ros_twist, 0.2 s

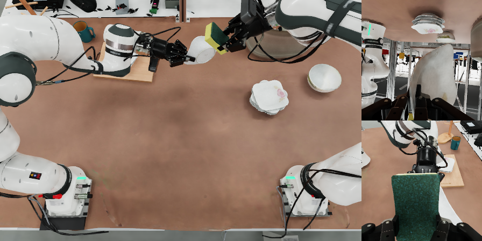R 442 -129 420, 9 69 -71, 99 -14 -1, 54. L 466 -33 297, -19 -96 -19, 98 -18 -8, 9. Camera -92 7 1032, 36 1 -93, 0 -100 -1

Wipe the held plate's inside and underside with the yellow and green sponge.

right_twist: {linear: {x: -0.156, y: 0.124, z: -0.076}, angular: {x: -0.01, y: -0.01, z: 0.00}}
right_gripper: {position: 0.014}
left_twist: {linear: {x: 0.002, y: -0.003, z: -0.001}, angular: {x: -0.17, y: 1.86, z: 0.15}}
left_gripper: {position: 0.000}
